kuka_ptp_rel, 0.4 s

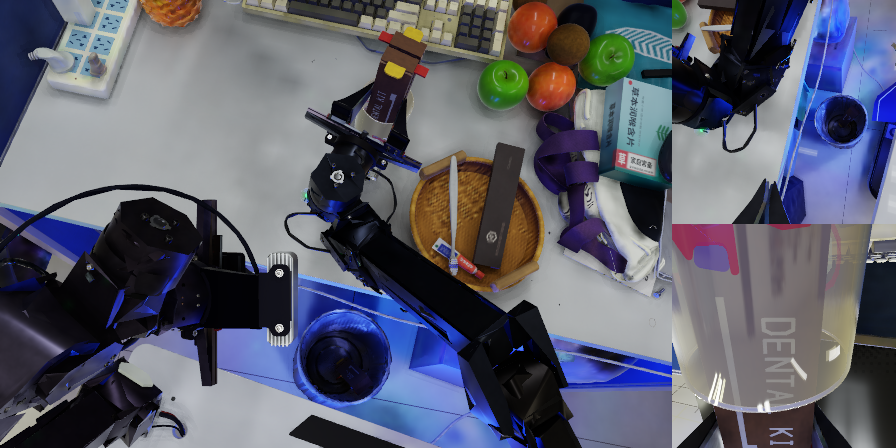R joints 55 154 116 43 63 177, 492 129 122, 99 -14 0, 14 99 0, 44. L joints -24 41 53 -62 15 49, 174 187 208, 45 -48 -75, -89 -33 -32, 0. Camera 80 120 755, 32 2 -95, 32 -94 8

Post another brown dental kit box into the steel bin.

R: PTP_REL {A1 0.34, A2 -5.96, A3 0.90, A4 -6.93, A5 0.35, A6 -0.08}
R: GRIP(28.3)
